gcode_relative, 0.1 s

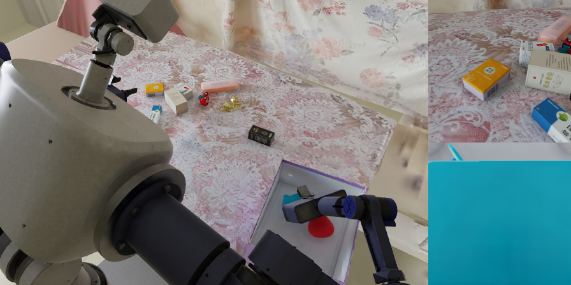R 430 -280 38, 26 48 -84, 88 -47 0, 74. L 385 426 134, 95 0 -32, 0 -100 0, 82. Camera -126 -449 946, 48 43 -76, 66 -75 -1

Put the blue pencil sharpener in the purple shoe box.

T1 G91 G1 X-1.0 Y-0.6 Z-1.5 A0.0 B0.0 C0.0 S70.6
